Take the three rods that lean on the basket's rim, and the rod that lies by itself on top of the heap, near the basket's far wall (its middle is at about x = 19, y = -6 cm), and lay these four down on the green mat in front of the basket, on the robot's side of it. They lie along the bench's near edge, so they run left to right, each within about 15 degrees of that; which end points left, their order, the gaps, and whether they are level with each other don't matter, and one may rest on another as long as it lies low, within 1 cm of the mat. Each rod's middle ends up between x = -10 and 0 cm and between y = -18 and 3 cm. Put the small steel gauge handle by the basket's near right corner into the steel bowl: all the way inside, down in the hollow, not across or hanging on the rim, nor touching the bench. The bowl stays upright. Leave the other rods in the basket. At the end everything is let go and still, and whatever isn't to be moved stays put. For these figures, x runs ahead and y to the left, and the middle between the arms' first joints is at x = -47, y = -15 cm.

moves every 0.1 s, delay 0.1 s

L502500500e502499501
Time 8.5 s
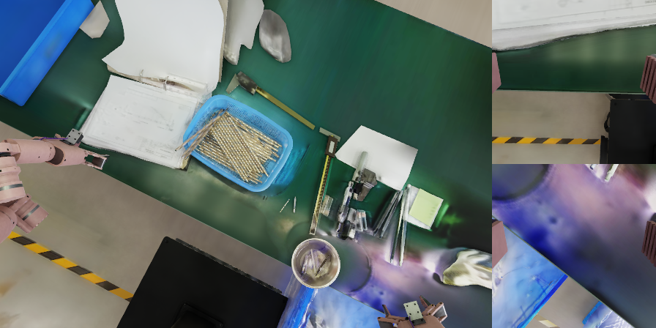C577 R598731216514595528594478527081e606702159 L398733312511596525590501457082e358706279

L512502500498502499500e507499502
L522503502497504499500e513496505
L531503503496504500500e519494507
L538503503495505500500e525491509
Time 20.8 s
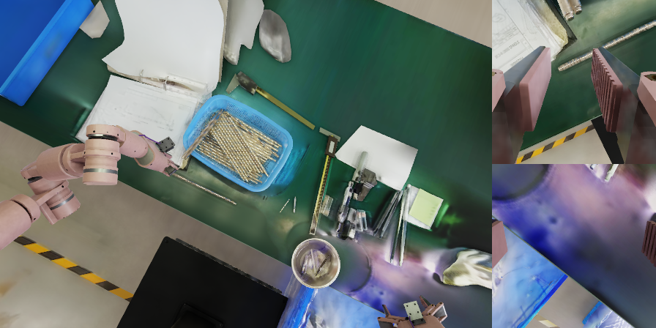C577 R598731216514595528594478527081e606702159 L451733304516599506561495421027e389689287

hold
hold
L502500501e502498500
L506500505500498500500e506496500
L511500510499495500500e510493500
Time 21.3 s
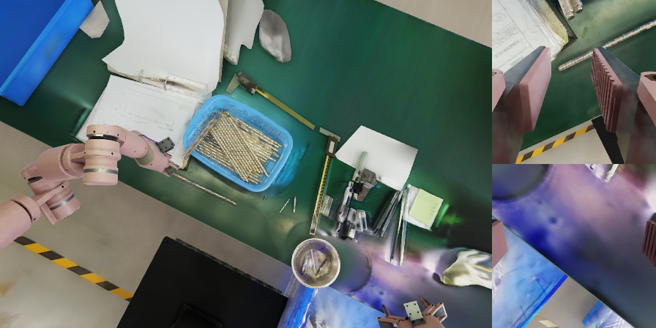C577 R598731216514595528594478527081e606702159 L451733304515599506562496422027e389689287

L515499515499493500500e515490499
L518499518499491500500e518487498
L520499520499490501500e520484498
L519499521499490501500e522482497
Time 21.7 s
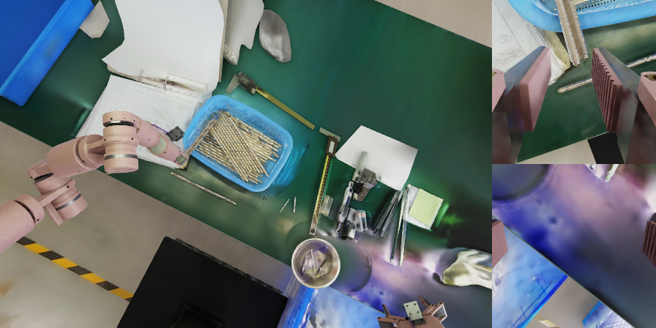C577 R598731216514595528594478527081e606702159 L457733311514599507571495429027e395685287

L518500520499490501500e521482496
L516501518499490502500e521481495
L513502515499491502500e521480494
L510503512499492502500e519481494
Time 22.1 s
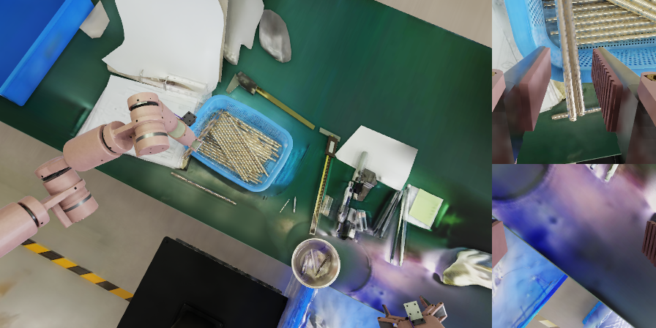C577 R598731216514595528594478527081e606702159 L464734320510599507581496441027e404677285

L507503510500493503500e518482493
L505502507500494503500e516483493
L503502504500496503500e513485494
L501502503500498502500e509488496
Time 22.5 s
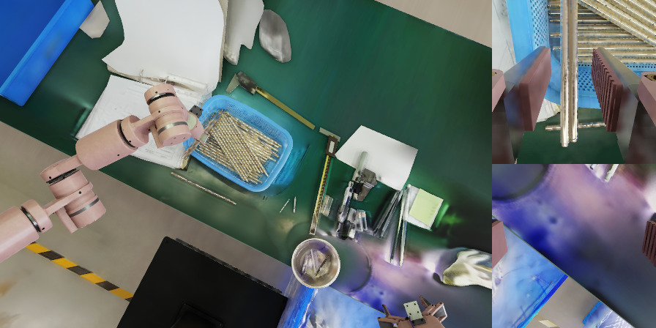C577 R598731216514595528594478527081e606702159 L467736323505600507586499450027e411671283

L501501502500499501500e505493497
Le503496499
hold
hold
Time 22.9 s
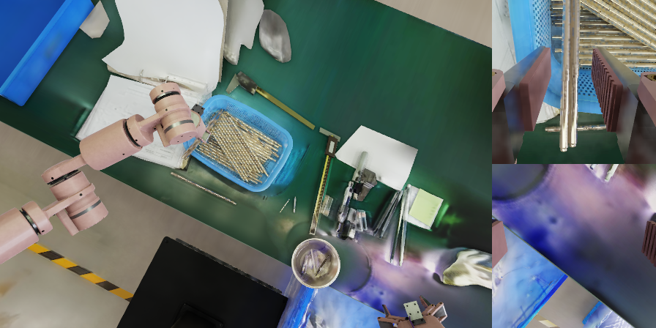C577 R598731216514595528594478527081e606702159 L467736324504600507587500451027e413668282

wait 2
L500506500
L500511500
L499513500
L499513500
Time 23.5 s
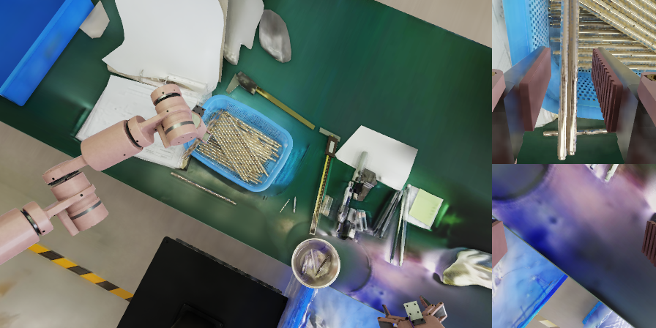C577 R598731216514595528594478527081e606702159 L467739324504600507587500451027e413669281

L499513500
L499512500500501500500
L500511500
L500511501
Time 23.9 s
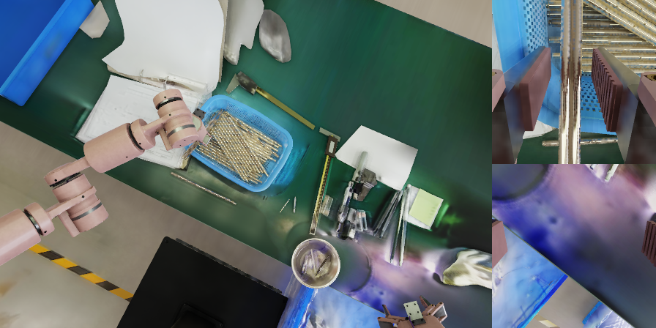C577 R598731216514595528594478527081e606702159 L467744324504600507587500451027e412672281

L500506500500500501473
L499502500500500501473
L500499500500500500484
L500500500500500500487
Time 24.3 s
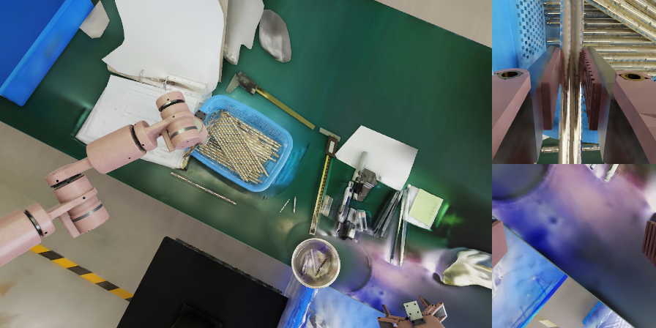C577 R598731216514595528594478527081e606702159 L467746324504600507587500450014e412673280

L500500500500500500487
L500500500500500500487
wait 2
L499495499503500498490
L498491496507500496490
L497492495508500495490
L497492495508500495490
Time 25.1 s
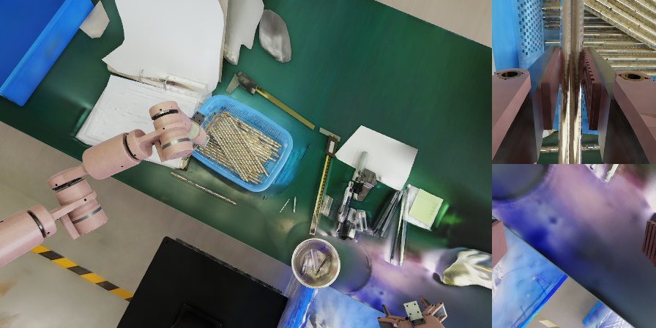C577 R598731216514595528594478527081e606702159 L468743323508599514587500450014e409681280

L497491496508500495490
L497491495508501495490
L497490495508500496490
L497490495507500496490
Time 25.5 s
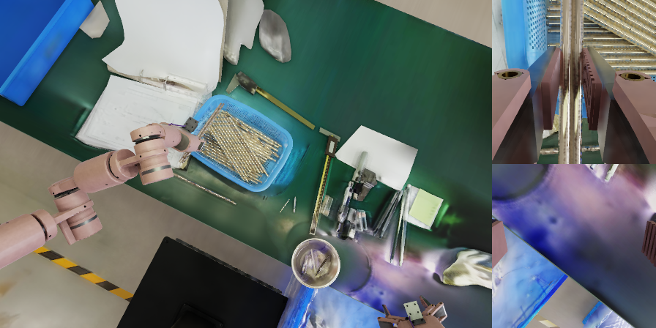C577 R598731216514595528594478527081e606702159 L466739322515595526587500450013e403692277

L498490495508501495490
L497490496508500495490
L498496497504500498490
hold
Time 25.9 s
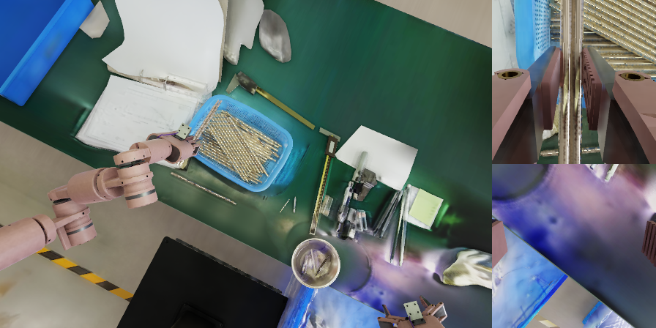C577 R598731216514595528594478527081e606702159 L465734320521591536586500450013e400698275

hold
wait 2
L499500494500507500490
L499501489500514500490
L498502488500516500490
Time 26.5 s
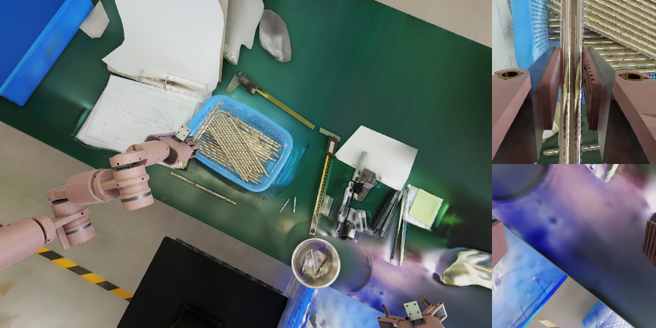C577 R598731216514595528594478527081e606702159 L465734319524590536583501444013e398699275

L498502488500516500490
L498502488500516500490
L498502488500516500490
L498502488500516501490
